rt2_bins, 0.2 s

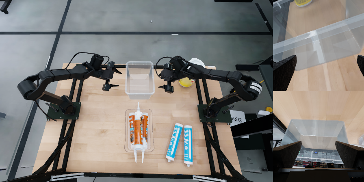R 182 -134 118, 8 65 -75, -100 3 -8, 79. L 183 138 134, 3 -83 -56, -95 15 -27, 79. Camera -243 14 920, 40 1 -92, 2 -100 0

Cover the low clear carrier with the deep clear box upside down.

0 152 139 116 146 127 137 0 151 130 110 119 151 147 1
